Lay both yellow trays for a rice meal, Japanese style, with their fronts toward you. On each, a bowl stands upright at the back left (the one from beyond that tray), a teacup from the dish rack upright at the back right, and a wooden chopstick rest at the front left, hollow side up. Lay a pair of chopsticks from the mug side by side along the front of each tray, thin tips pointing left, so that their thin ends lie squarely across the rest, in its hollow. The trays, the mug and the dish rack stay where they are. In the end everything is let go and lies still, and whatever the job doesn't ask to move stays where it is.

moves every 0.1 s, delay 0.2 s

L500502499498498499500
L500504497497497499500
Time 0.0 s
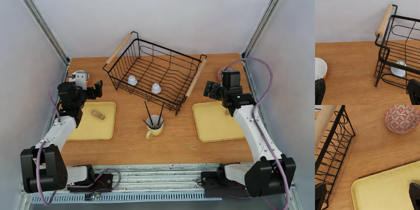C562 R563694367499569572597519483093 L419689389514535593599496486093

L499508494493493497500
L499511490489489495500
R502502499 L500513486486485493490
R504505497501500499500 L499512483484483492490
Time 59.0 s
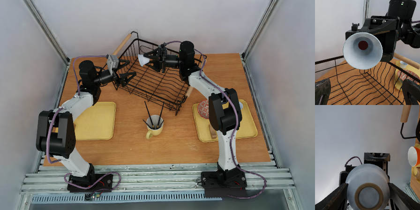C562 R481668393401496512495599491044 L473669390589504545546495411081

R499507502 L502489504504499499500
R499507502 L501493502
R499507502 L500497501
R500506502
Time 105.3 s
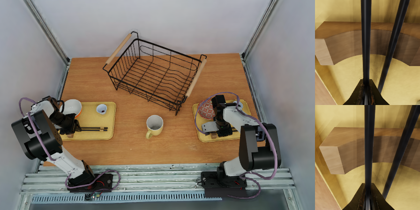C562 R582738336525597499493503600005 L393744338531595497503502600004

R499501505503500500514 L500505503501500500514
R499500504503500500505 L500505502501500500505
R499497504 L500501502
R499493503 L500497501
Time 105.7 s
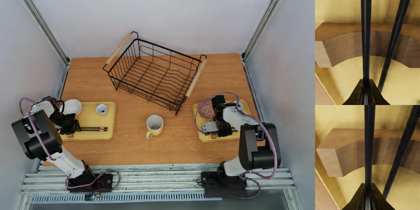C562 R582739336525597499493503600010 L393744338531595498503502600009

R498480501502500502500 L499484499500500502500
R498468500502500503500 L499472498500500504500
R497451499501500507531 L498454496500500507531
R497440499501500510531 L496439497501500512531
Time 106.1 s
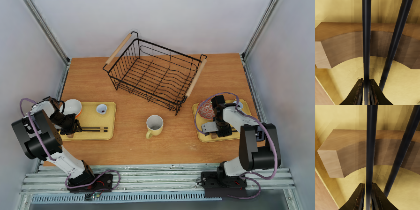C562 R582738336526597499493503600009 L393744338531595497503502600009

R497440494499499513530 L496435496501500514530
R499444488496498514511 L499438492498500514511
R497457485494497513507 L500454489496500511507
R495468486494497511500 L499465488495499509500
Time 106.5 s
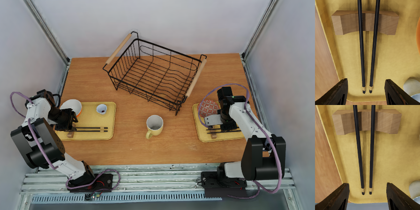C562 R583722338520598504494497600046 L392729339523597502503498600046

R494481488496497508500 L498479489495499507500
R495488491497497506500 L498485492497499505500
R496491495499498505500 L497488496499500505500
R497491498501499504500 L497489499500500505500
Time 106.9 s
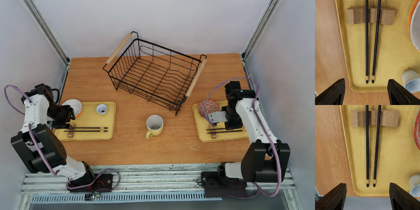C562 R583714335513599499494502600049 L392720337518598498502501600049

R498491500502499504500 L497489500501500505500
R498490501502499504500 L497489501501500505500
R499491501502499503500 L497490501501501504500
R498494501 L497494500
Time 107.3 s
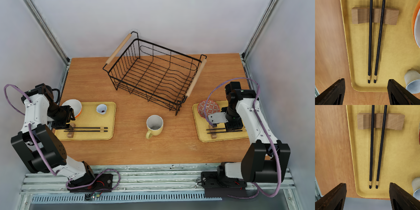C562 R582714334511599498493503600049 L392720336517598497502503600049

R499498500 L498498499
R499500499
R500501500
hold
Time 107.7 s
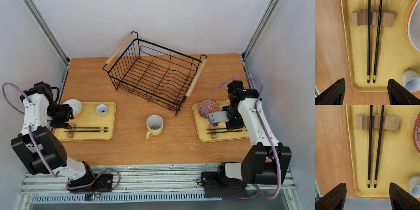C562 R582712335509600499492502600049 L391717336514599497502502600049

hold
hold
hold
hold
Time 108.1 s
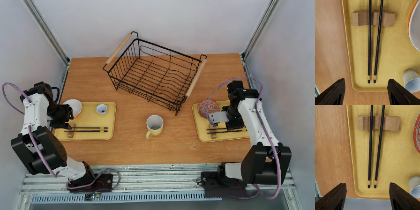C562 R582712334509600499492502600049 L391717336514599497502503600049

hold
hold
hold
hold
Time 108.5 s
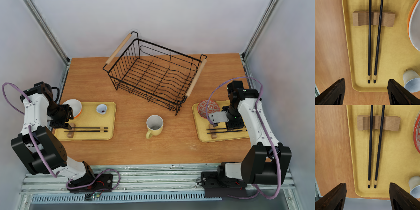C562 R582712334509600499492502600049 L391717336514599497502503600049

hold
hold
hold
hold
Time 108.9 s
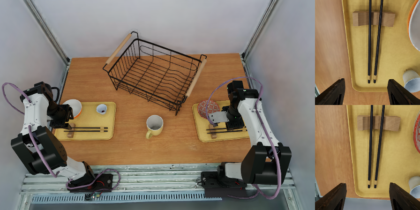C562 R582712334509600499492502600049 L391717336514599497502503600049

done
